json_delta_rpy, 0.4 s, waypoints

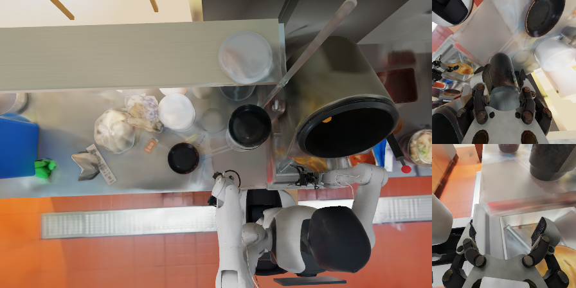R 262 -49 73, 12 94 -33, 99 -12 0, 121. L 282 369 395, 16 4 -99, 50 86 12, 54. Camera 367 400 1579, 7 0 -100, -3 -100 0

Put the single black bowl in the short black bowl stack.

{"right": {"position": {"x": 0.1, "y": 0.2, "z": 0.2}}, "left": {"position": {"x": 17.8, "y": 77.9, "z": -138.5}, "rotation": {"roll": 8.7, "pitch": 0.7, "yaw": 4.8}, "grip": 0.46}}
